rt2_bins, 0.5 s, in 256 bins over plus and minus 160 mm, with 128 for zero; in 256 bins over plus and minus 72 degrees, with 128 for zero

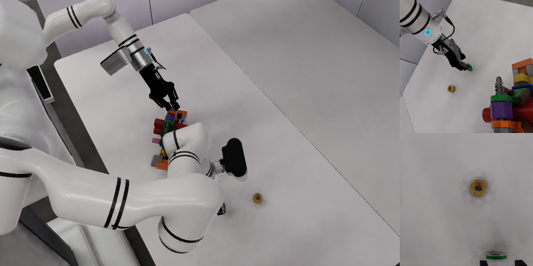R 358 -234 49, 24 -11 -96, -41 -91 0, 36. L 368 44 163, 20 -72 -66, -50 51 -70, 22. Camera 115 -540 935, 29 50 -82, 86 -51 0

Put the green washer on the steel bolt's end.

0 134 126 113 128 128 128 107 128 128 128 128 128 128 219
